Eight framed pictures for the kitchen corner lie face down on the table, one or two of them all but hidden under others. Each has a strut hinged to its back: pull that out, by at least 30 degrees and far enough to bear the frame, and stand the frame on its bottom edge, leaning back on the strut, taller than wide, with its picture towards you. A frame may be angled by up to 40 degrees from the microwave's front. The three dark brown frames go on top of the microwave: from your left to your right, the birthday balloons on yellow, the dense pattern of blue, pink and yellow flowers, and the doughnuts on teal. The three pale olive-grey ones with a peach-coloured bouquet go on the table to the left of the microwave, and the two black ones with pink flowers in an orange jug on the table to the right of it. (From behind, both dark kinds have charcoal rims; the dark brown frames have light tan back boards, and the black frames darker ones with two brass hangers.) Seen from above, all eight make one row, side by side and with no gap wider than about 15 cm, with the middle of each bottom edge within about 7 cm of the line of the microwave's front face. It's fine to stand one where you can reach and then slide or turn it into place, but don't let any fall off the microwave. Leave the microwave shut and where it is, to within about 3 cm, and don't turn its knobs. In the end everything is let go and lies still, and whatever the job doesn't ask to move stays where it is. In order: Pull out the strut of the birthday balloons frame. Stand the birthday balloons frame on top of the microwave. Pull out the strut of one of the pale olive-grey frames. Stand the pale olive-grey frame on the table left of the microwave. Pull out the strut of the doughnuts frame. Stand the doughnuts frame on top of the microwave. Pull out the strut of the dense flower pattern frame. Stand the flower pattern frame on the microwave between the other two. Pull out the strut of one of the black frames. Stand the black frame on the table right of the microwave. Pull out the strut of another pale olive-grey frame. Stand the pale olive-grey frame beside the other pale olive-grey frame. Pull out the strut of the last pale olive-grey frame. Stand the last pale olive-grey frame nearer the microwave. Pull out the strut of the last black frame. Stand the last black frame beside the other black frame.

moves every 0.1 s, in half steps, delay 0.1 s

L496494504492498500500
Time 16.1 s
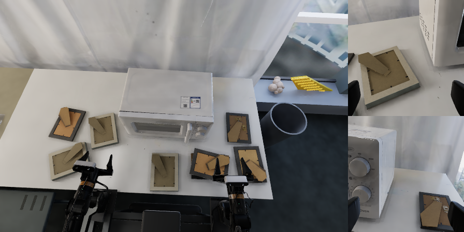C564 R564698295499511599600496501099 L418709300505532595599511491099

L492488508482496501500
L485478523468490502500
L480470535460486502500
L473474552452482503495
L466482564450480503495
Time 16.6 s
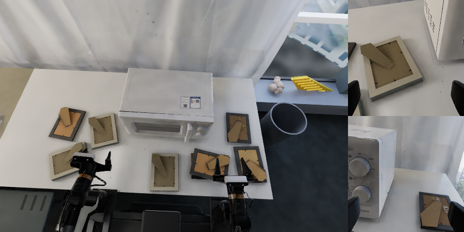C564 R564698295499511599600496501099 L417706304500550587599511494098

L452494577448476503495
L443502585448474503500
L425512594450472499500
L408518599452468497500
L389522599457468492495
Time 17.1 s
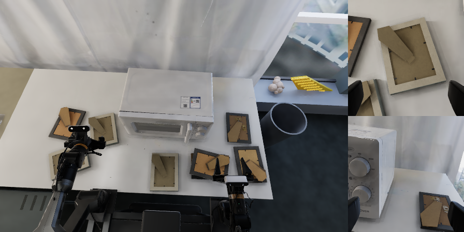C564 R564698295499511599600496501099 L405705321485577562599513508093

L381524593463468488495
L375524585471470486500
L370524580477472485500
L368528574483474485500
L366528568487476485500
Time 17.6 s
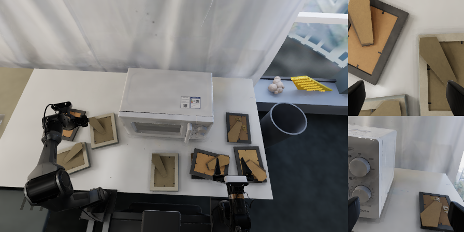C564 R564698295499511599600496501099 L382710338480590538596510526088

L368536566493480484500
L370544566497482486500
L393556562499486488500
L415564557499490490500
L449560545500496494500
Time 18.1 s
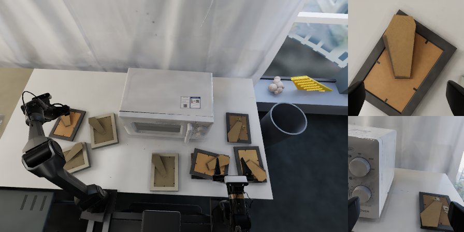C564 R564698295499511599600496501099 L351721354483594530591503542088

L470552536
L487528521
L493508514
L495496510
L497492510
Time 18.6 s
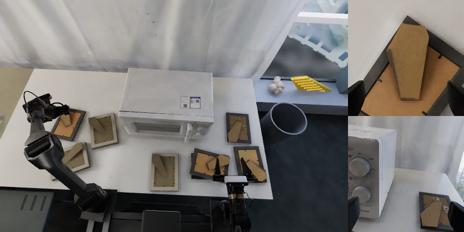C564 R564698295499511599600496501099 L347730358485595528591502542088

L496494508
L498498506
hold
hold
hold
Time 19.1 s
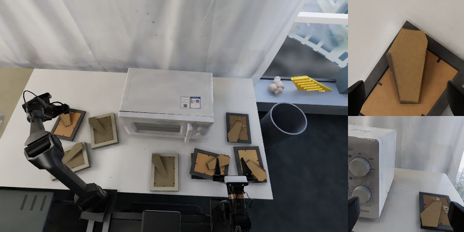C564 R564698295499511599600496501099 L346729359485594530591501542088

hold
L493522516500500498492
L486546533500500496492
L482560541502502496495
L484562539
L488548529
L491536521
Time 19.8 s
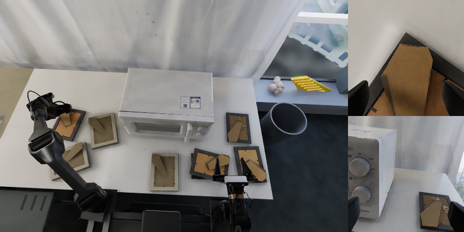C564 R564698295499511599600496501099 L344738365487594531591499542079

L495530514
L497528512
L498520508502500500460
L500510506500500500460
L504504502500500500460
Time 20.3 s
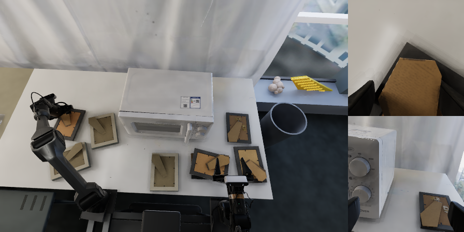C564 R564698295499511599600496501099 L342744368486594532591500541064

L506506498498498498460
L506506498498498498460
L506506498498498498460
L506506498
L506506498
L506506498
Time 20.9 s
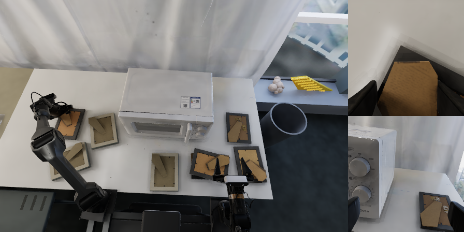C564 R564698295499511599600496501099 L341744369486594532591500541061

L506504498
L506504498
L506506498500500498460
L506506498500500498460
L504504498498500498460
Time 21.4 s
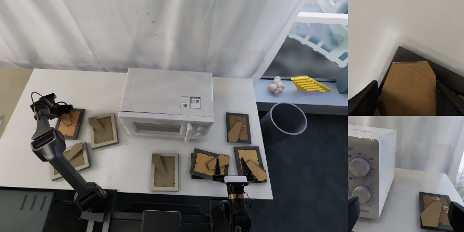C564 R564698295499511599600496501099 L342744369485594532591500541059

L504504498
L504504498
L504504498
L504504498
L504504498
hold
L502480500
L502456500
L518422491498504496490
L527388484500506496490
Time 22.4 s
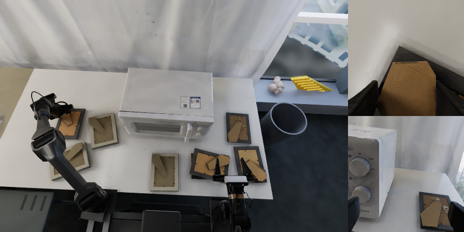C564 R564698295499511599600496501099 L343744368488595529590498543059

L560374470502512492490
L588372461503516490490
R496504504484498493500 L615398447503522486490
R494508508469496486500 L631426438501524482490
R481510515446484475489 L634448434503526480490
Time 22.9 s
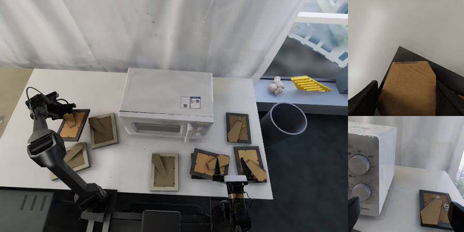C564 R564699295499516599600495502099 L361728358502597523592489538059

R467506520432474466489 L634456432505524478490
R449502521431456458486 L632462432507524478490
R445502517439448455491 L632466432509524477490
R457500511460456468495 L584470459511518487490
R444488503474442467490 L584474459511516487490
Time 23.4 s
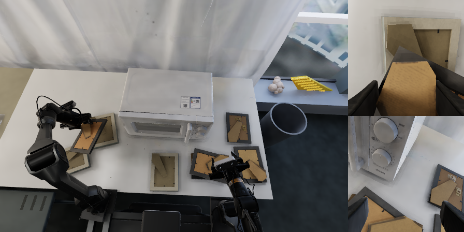C564 R556700297488558580593478530080 L391725342524595518592471526059

R430478498482428465491 L597476450513514485490
R417466485495412456488 L621480437513516481490
R412460473508406457491 L630482434513516477490
R409456457518404461488 L630482434513514477490
R409454449524404467492 L628484434513512477490
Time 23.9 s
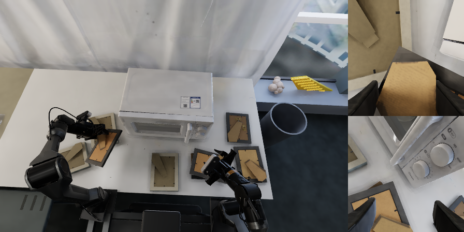C564 R542695295466570563555460573062 L415724327541590515588457519059

R406454437526402472500 L628484434509510475490
R404454427529402476500 L630486434506508474490
R403456415527400480500 L633484440499504474490
R403458407523400485500 L637482444493502474490
R406468407517404487500 L641476452483498477490
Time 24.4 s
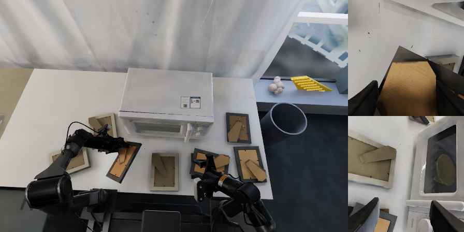C564 R524687284443568546496442581056 L441724312557582509580442516059

R408474407511408489500 L644472458475498479490
R422490430503430490500 L646472464465496488490
R431502450497448488500 L646474466459496492490
R456504474496472492500 L631478472464494498490
R477500489498488496500 L617478477470494502490
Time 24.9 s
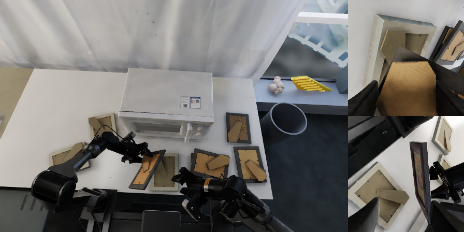C564 R505684268432572511446440559056 L474721297565575486574441533059

R492496496 L587482485480496501490
R496494498 L566482492488496501490
R496494500 L538484504
R496494502 L521484513506498496490
R496494502 L511482519510498495490
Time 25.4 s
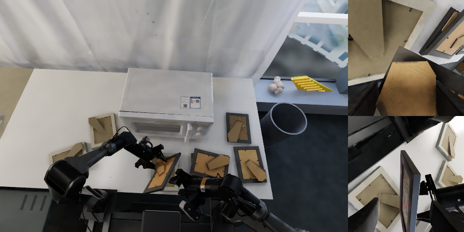C564 R503684267432573508444441558056 L488721291562574474576452544059

L509482520510500495490
L509482520510500493490
L507484520512500493490
L505486516510500495490
L503488512508500496490
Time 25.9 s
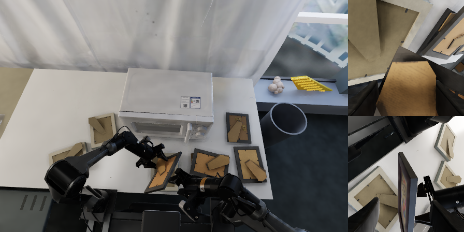C564 R503683267432573508444441558056 L489720292563574475575451544059

L502490508
L500494504
L500496504
hold
hold
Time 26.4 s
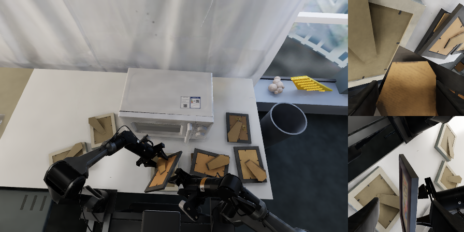C564 R503684267432573508444441558056 L490719293564573477575448542058

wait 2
R482512507496490494500
R465520516493480486500
R453534515493476486500
R449540511493478490500
R454542505496486494500
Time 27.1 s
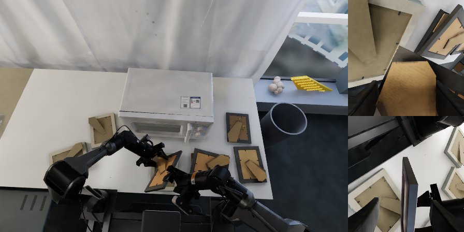C564 R497689269438578498434449555056 L490719294564573477574448542058

R458536502500492500500
R470520504502498504460
R484510503502500504460
R496506500500500502460
R498506498500498502478
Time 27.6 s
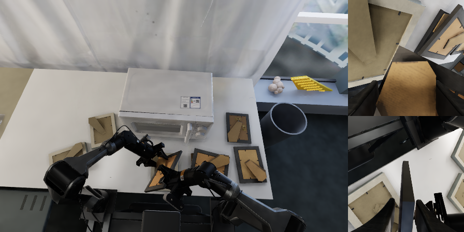C564 R491694270440580495431451553018 L490719294564573477574448542058

R500506498500498502488
R500506498500498500488
R500506496500500500488
R500504496 L494494502506494508490
R500504496 L488490507515488513490
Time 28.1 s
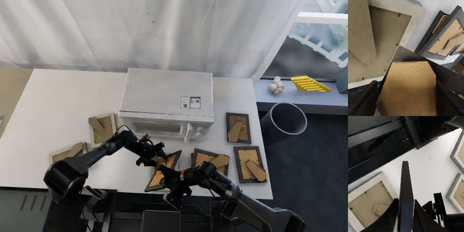C564 R491694270439579496431450552013 L490719294564574478574448542058

R502502496 L482482509525482521490
R502502496 L478478509531476524490
R502502496 L476474507536474526490
R502502496 L476472507538474526490
L480474507533476522490
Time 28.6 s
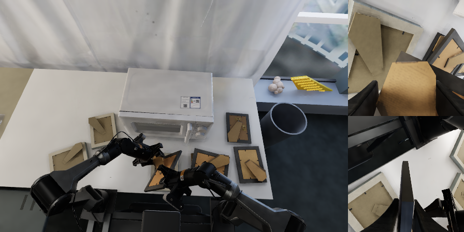C564 R491694270439579496432450553013 L485716296553585501577451541058

L484476505529478518490
L492482504521486511490
L498490504510492505490
R502500504 L502494506506496500490
R502500504 L502496506
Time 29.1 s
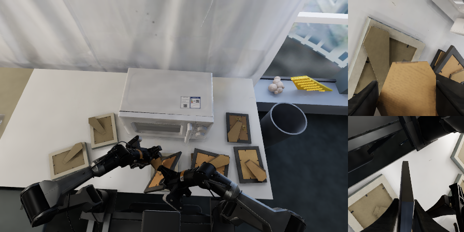C564 R491694269439579495432451554013 L482712296542589518579454541058

L504496506
L504496506
L502496506
L502496504
L502498502
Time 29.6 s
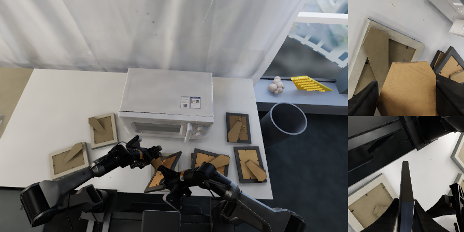C564 R491695269439579495431450553013 L482712297542589519579454541058

hold
hold
hold
hold
L502498500500500500524
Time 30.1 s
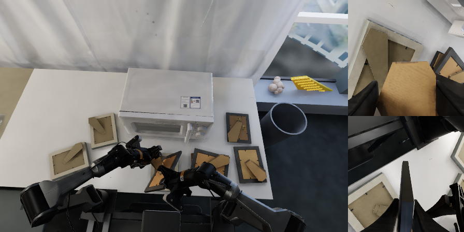C564 R491695270439579495431450553013 L482712297542588520578453541058

L502498500500500500524
L502500500500500500520
R496494502 L496508498
R494492504 L494510496498504504500
R494494504 L494510496498504504500
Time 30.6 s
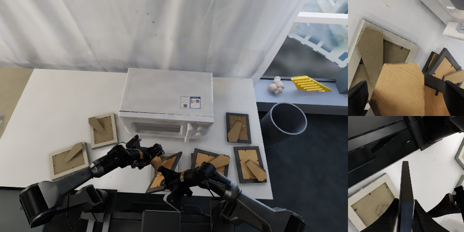C564 R492696269441580494429452552013 L483711297544587521576451543082

R496494504 L494510496498504504500
R496494504 L482486493
R496496502 L467462488
R498496502 L444440497498498508500
R498496500 L427428512503494510500
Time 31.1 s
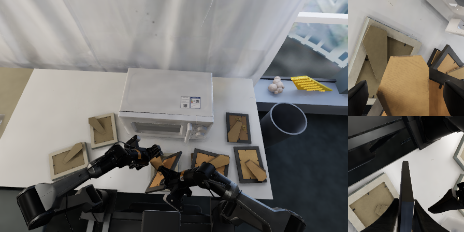C564 R491695269440580495430451552013 L481708296543588519578453542082

R516480507494516504490 L400450544503488520500
R533462514490530505490 L380476567506484528500
R562434524483556511490 L364500578504482534495
R582418527477572513490 L358508578502484534495
R584396531473584522490 L356514572500484532495
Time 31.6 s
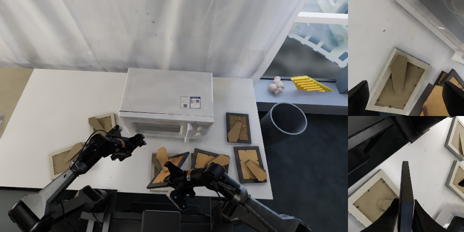C564 R497689272436577503445452568013 L460700306529593524578462550079

R580380531472588528490 L356518568498484530500
R554364537472580538490 L356520566496484528500
R532352540474570544490 L356518568496484526500
R499348546479552545490 L360518578493486524500
R475346550481538547490 L365516584493486522500
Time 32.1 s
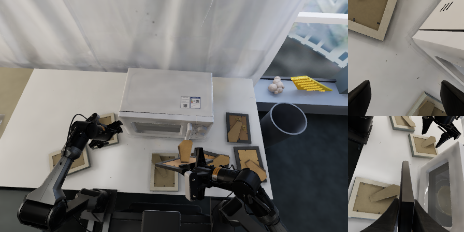C564 R509662280429564530501459591013 L431703321509596525576477560075

R453352559485524545490 L371522592493486520500
R440368572482514543490 L377528595491486521500
R429382586482508541490 L381544595489486519500
R423388597484504541490 L385556593487486517500
R416404611482500541490 L398568576487488515500
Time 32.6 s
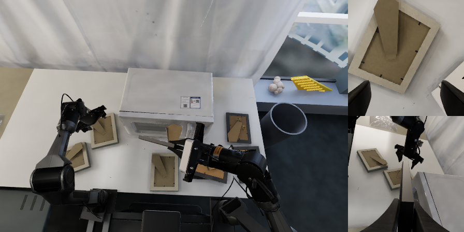C564 R498634294417545534525474593013 L407710341495598519571490569075

R417416617482498541490 L411572563487490513500
R417436627480498541490 L434566544491492511500
R420454633480496541490 L454556531494496508500
R426478641476496539490 L473532518498498506500
R432496646474496540490 L483514511
